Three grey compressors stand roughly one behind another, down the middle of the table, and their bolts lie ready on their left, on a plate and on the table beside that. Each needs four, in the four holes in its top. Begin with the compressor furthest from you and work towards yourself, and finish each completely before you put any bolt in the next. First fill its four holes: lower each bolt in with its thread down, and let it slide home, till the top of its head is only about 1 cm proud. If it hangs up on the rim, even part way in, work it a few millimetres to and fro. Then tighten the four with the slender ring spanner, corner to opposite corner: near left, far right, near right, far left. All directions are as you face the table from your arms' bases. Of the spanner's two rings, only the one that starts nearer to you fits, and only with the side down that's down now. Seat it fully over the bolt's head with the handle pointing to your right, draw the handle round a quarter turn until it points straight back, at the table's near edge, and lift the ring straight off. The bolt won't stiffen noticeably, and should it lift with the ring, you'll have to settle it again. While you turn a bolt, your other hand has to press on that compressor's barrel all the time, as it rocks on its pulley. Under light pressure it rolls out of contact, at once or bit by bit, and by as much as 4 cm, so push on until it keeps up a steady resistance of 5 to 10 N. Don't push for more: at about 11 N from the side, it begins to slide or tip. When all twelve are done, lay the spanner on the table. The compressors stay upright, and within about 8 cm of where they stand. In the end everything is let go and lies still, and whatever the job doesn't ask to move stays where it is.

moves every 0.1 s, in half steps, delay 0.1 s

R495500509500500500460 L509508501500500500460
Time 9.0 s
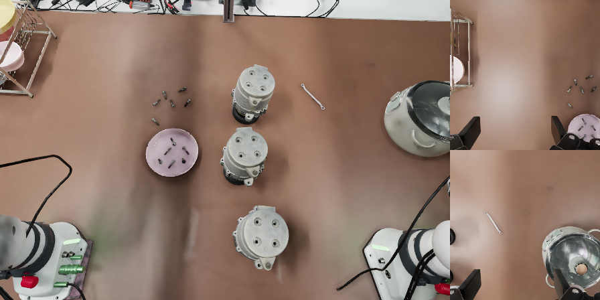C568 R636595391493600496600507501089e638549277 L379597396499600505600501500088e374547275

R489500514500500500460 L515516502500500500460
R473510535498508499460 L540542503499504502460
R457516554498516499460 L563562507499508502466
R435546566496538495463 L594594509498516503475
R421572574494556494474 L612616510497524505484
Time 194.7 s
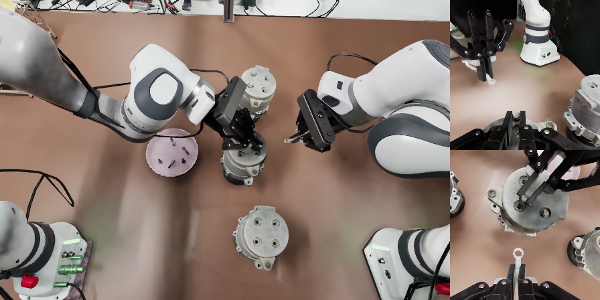C568 R549656318463593503468485593007e653545245 L525654312577553463462491408013e376568309

L499512497
L498512496
L498512496
L498514496
L496514495
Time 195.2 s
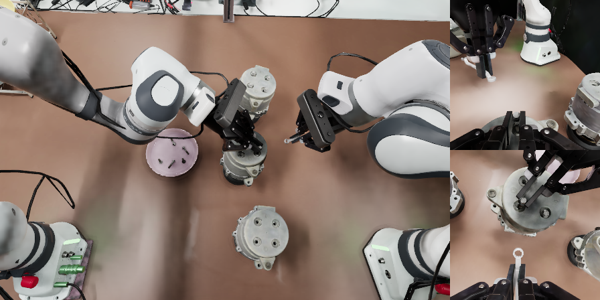C568 R549656318463593503468485593007e653545245 L525656312577553463462491408013e376569310

L494516494
L494516494
L494516494
L494512494
L494510494
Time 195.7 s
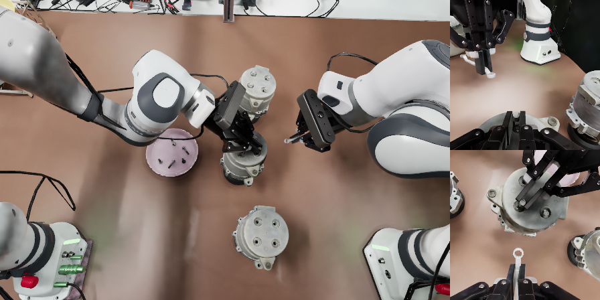C568 R549656318463593503468485593007e653545245 L525658312577552463462490408013e376571311

L494506494
L494506494
L494506494
L494506494
L494506494
L494504494
L494504494
L495502497
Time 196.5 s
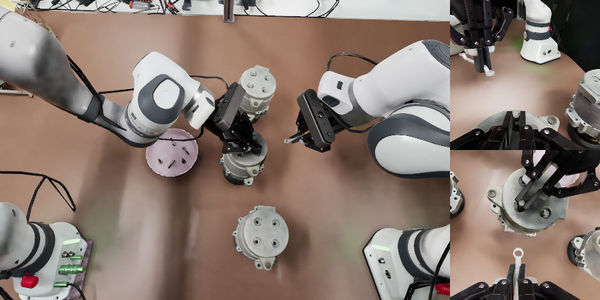C568 R549656318463593503468485593007e653545245 L525659311577552463462490408013e376571312

L497500498
L497500498
L497500498
L497500498
L497500498
L497500498
L497500498
L497500498
L497500498
L497500498
L497500498
L497500498
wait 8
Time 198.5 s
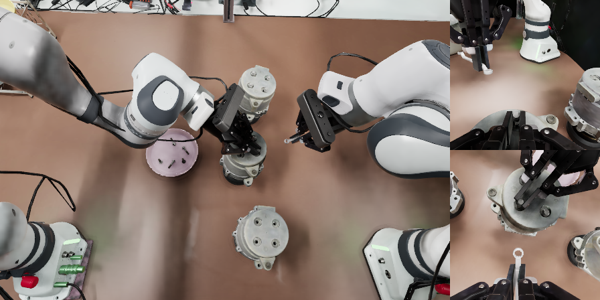C568 R549656318463593503468485593007e653545245 L524659311577553463462491408013e376571311

hold
L500498500500500500528
L500498500500500500529
L500498500500500500528
L502498501500500500519
L503498502500500500511
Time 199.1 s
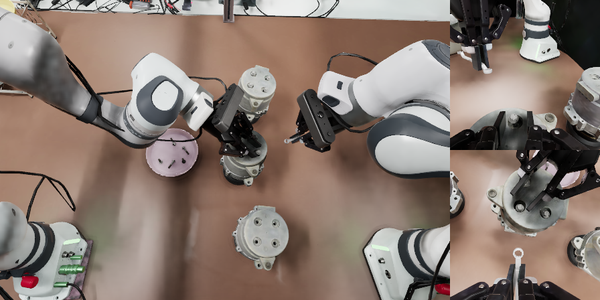C568 R549656318463593503468485593007e653545245 L524660311577553463462491408035e376571311

L503498502
L503498502
L503498502
L503498502
L503498502
L503498502
L503498502
L503498502
L498490503
L494482506
L474462513490494508500
L457446519483488518500
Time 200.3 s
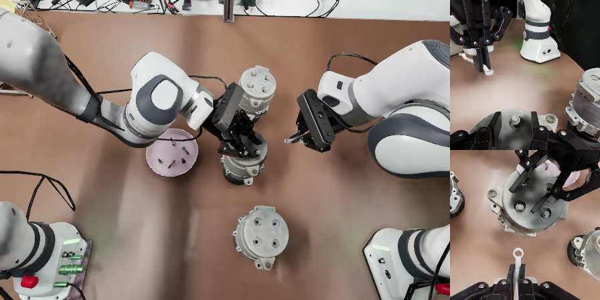C568 R549656318463593503468485593007e653545245 L524658311577552463463491408041e375570310

L423446532468474535500
L400456541458462552500
L386488540451450564500
L382518535447444574500
L390548528450438577500
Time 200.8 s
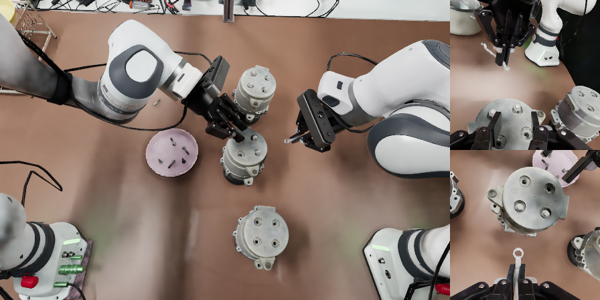C568 R549656318463593503468485593007e653545245 L512648318573557462483462409041e370559298

L400560525451434576500
L408566522454428575500
L413568525456426571500
L417568527458422571500
L422566526460420567500
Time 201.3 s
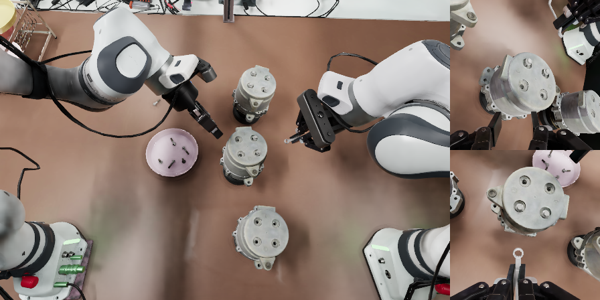C568 R549656318463593503468485593007e653545245 L496657323558574467539439431041e378549279

L427566522464420565500
L431566519466418561500
L433568516468416558500
L434572517471414557500
L438578519476412556500
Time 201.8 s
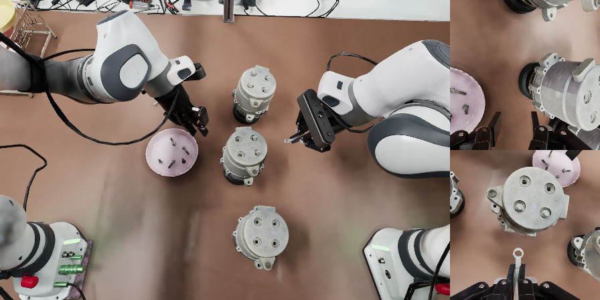C568 R549656318463593503468485593007e653545245 L483669328540588473586454477041e383548275

L443584518480410553500
L450594514483410548500
L453604512485410545500
L460610509488418537500
L468610507491426532500
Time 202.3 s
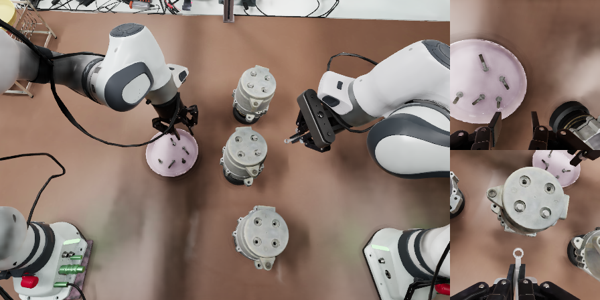C568 R549656318463593503468485593007e653545245 L470682332520596481593487533041e385550280

L481598501494444522500
L490586497495458516500
L500566493498476508500
L504550493498486503500
L506536494500494500500
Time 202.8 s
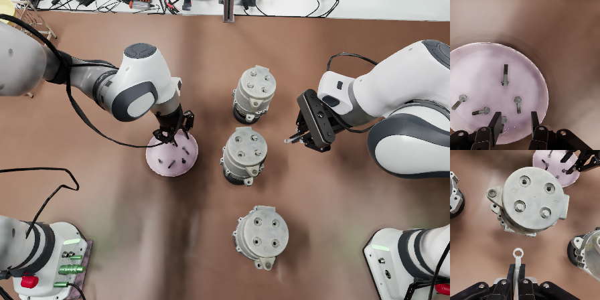C568 R549656318463593503468485593007e653545245 L465696334512598484580500561041e388554288

L506528494
L506524494
L506522494
L506520494
L506518494
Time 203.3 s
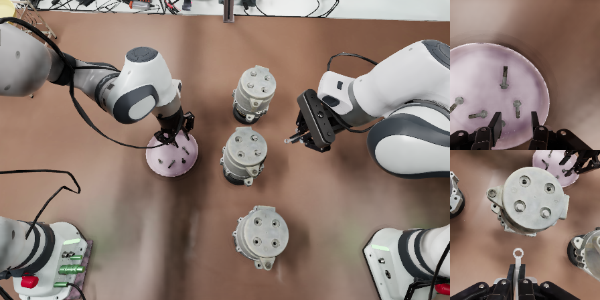C568 R549656318463593503468485593007e653545245 L465698334512598484578500562041e388555290

L507518492
L507518492
L507518492
L506518494
L504518493
L504516493
L501512494
L500508496
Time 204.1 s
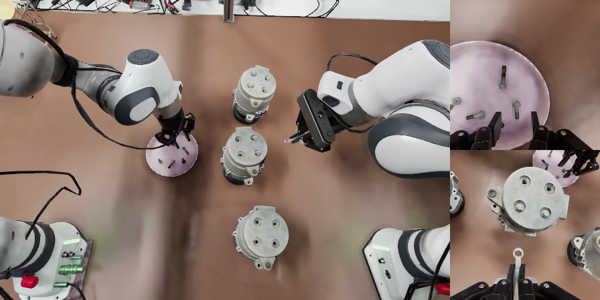C568 R549656318463593503468485593007e653545245 L466700334513598484578500562041e389556291

L502504497
L501504498
L501504498
L499504497
L499504497
L501504498
L502504497
L502504497
L501504498
L499504497
L499504497
L499504497
L499504497
L499504497
L499504497
L499510497500500500486
L498514496500500500486
L497528498500500500489
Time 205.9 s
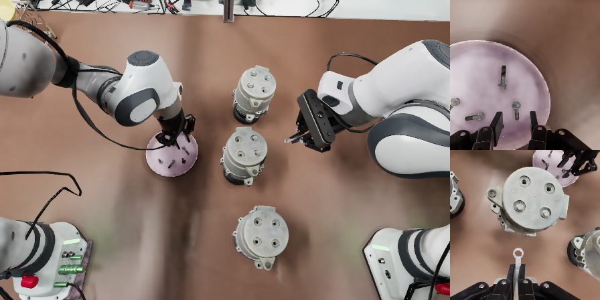C568 R549656318463593503468485593007e653545245 L466701333513598484578500562034e389556292

L497542498
L497542498
L499538497
L501526498
L503514499
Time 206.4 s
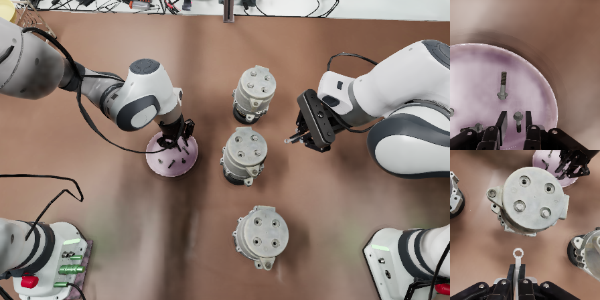C568 R549656318463593503468485593007e653545245 L465707333513598484579500562027e390559295

L503506502
L503500502
L502498504
L502498504
L502498504
L502498504
L502498504
L502498504
L502498504
hold
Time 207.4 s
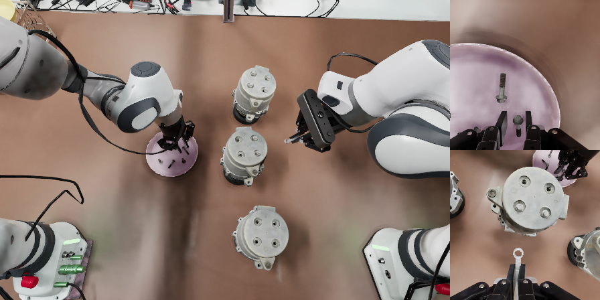C568 R549656318463593503468485593007e653545245 L465709333513598484578500562027e390560297

hold
hold
L499500497497500501473
L499500497497500501473
L499500497497500501476
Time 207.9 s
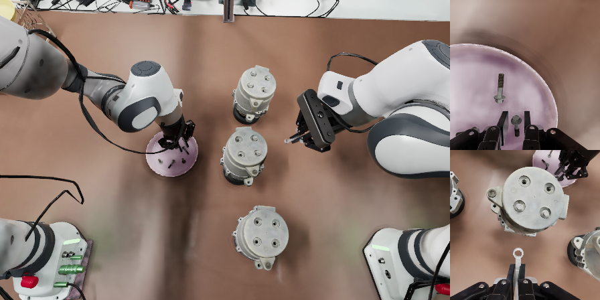C568 R549656318463593503468485593007e653545245 L466709333513598484578500562019e390560297

L499500497497500501485
L499500497497500501487
L499500497499500502487
L498500496499500502487
hold
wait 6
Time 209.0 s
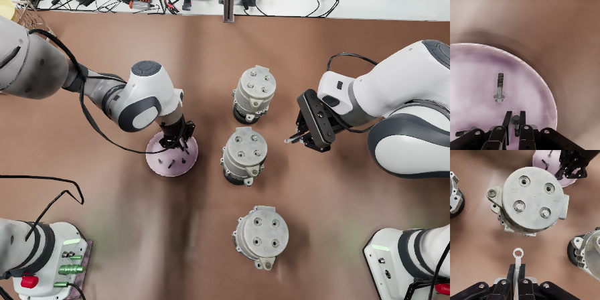C568 R549656318463593503468485593007e653545245 L466709333513598484578500562013e390560297

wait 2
L498492499
L498482499
L504454498500512493490
L508428495501522487490
L516398493502544473490
L518378492505560464490
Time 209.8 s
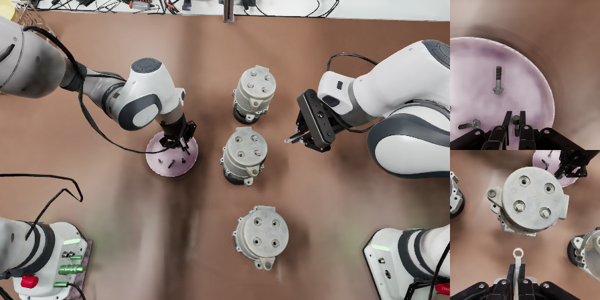C568 R549656318463593503468485593007e653545245 L468705332515597482582498557013e389559295

L518378490510572455490
L515388483514578453490
L514402480519580448490
L516414477522580448490
L518422478527578446490
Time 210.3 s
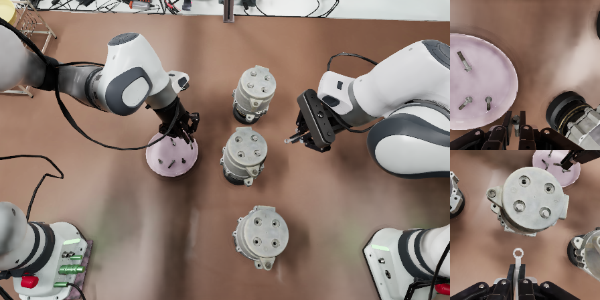C568 R549656318463593503468485593007e653545245 L475684329533591475594470516013e380552287

L521426480531576444490
L523430481533574443490
L526432483535572440490
L534432481538570436490
L542430480538568432490
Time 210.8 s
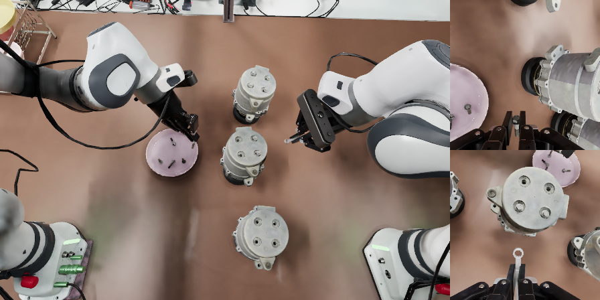C568 R549656318463593503468485593007e653545245 L480671325548582470575443466013e371551284

L550426483540564428490
L554426483544560426490
L558424481547558423490
L561422480548554422490
L564422477551550421490
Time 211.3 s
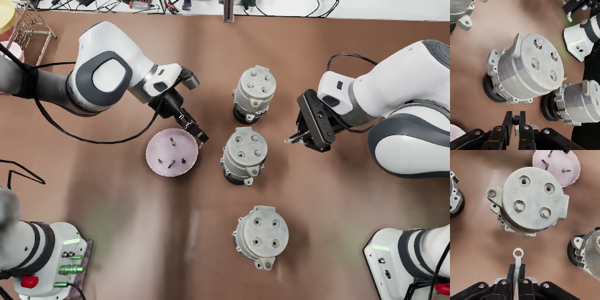C568 R549656318463593503468485593007e653545245 L489660320563569464528437428013e357559295

L570422476554548420490
L584426471556542421490
L595430465557540422490
L596450466552532428490
L593470471546524437490
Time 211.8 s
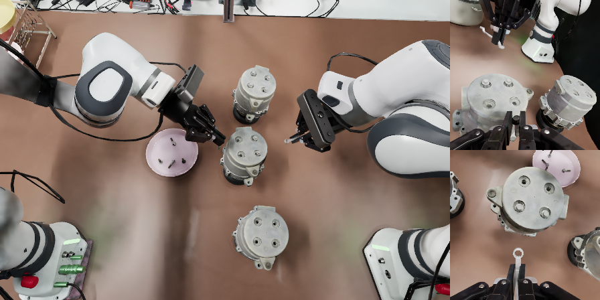C568 R549656318463593503468485593007e653545245 L502650313577551461478463410013e347576310

L574490485534514450490
L555502497525508461490
L535502511517502475490
L523500525513498482490
L515494530510494487490
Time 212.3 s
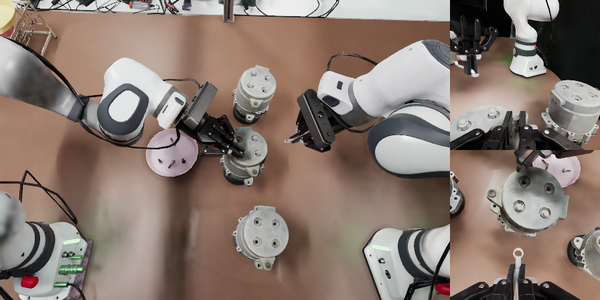C568 R549656318463593503468485593007e653545245 L513652306582538458461484409013e351592321

L511492532510494492490
L508490530509494493490
L509490528509494493490
L509488528509494493490
L510488527508494495490
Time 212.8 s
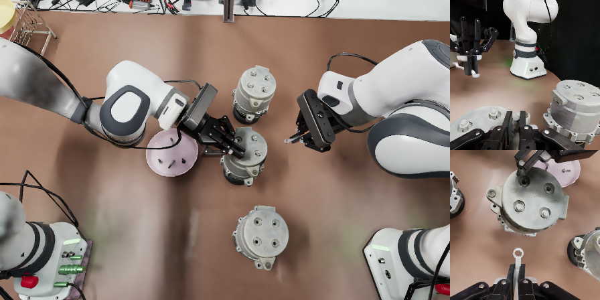C568 R549656318463593503468485593007e653545245 L513653306583537457460485410013e351595323

L510488527508494495490
L510488527508494495490
L507488527508494495490
L507488527508492495490
L507488527508492495490
L507488527508492495490
L507488527508494495490
L507488527508494495490
L506488522508494495490
L505490519506496497490
L506490517506496497490
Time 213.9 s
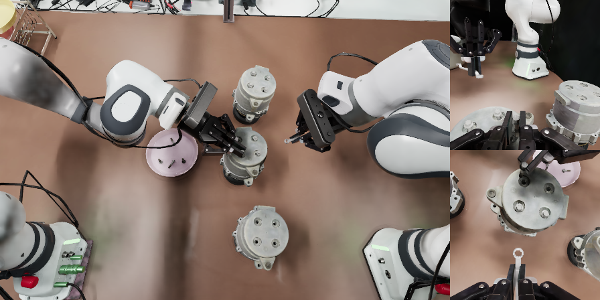C568 R549656318463593503468485593007e653545245 L514653307583537459461486409013e351595323

L505490515506496497490
L505490515506496497490
L504490516506496497490
L504490516506496497490
L504490516506496497490
L504490516506496497490
L504490516506496497490
L504490514504496498490
L502492508
L502494504
